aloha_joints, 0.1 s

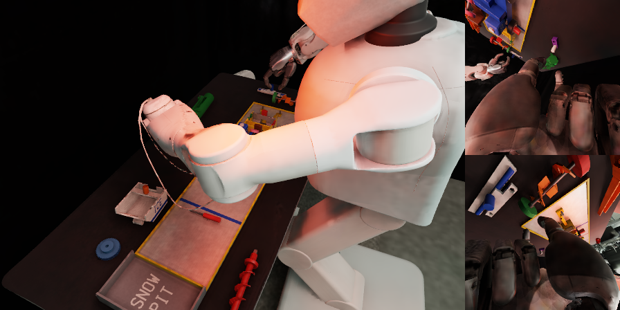R joints 38 -85 20 84 -105 -14 24, 349 -461 79, 1 18 -98, -100 -3 -2, 28, tips -53 -75 197, -50 -112 198, -28 -77 96, -8 -81 90, 9 -89 81. L joints 83 -26 -5 64 -83 9 3, 558 -25 144, -11 -48 -87, 97 -23 1, 31, tips -54 73 195, -52 113 196, -29 79 95, -10 81 92, 9 87 82. Camera 94 682 765, 27 -68 -68, -93 -36 0
[1.454, -0.445, -0.081, 1.112, -1.448, 0.150, 0.061, 0.32, -0.054, 0.073, 0.195, -0.052, 0.113, 0.196, -0.029, 0.079, 0.095, -0.010, 0.081, 0.092, 0.009, 0.087, 0.082, 0.670, -1.490, 0.356, 1.469, -1.831, -0.238, 0.424, 0.29, -0.053, -0.075, 0.197, -0.050, -0.112, 0.198, -0.028, -0.077, 0.096, -0.008, -0.081, 0.090, 0.009, -0.089, 0.081]

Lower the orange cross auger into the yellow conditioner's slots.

[1.454, -0.445, -0.081, 1.112, -1.448, 0.150, 0.061, 0.34, -0.054, 0.073, 0.195, -0.052, 0.112, 0.195, -0.029, 0.079, 0.095, -0.010, 0.081, 0.092, 0.009, 0.088, 0.082, 0.665, -1.477, 0.354, 1.458, -1.835, -0.244, 0.422, 0.28, -0.053, -0.075, 0.197, -0.050, -0.112, 0.198, -0.028, -0.077, 0.096, -0.008, -0.081, 0.090, 0.009, -0.089, 0.081]
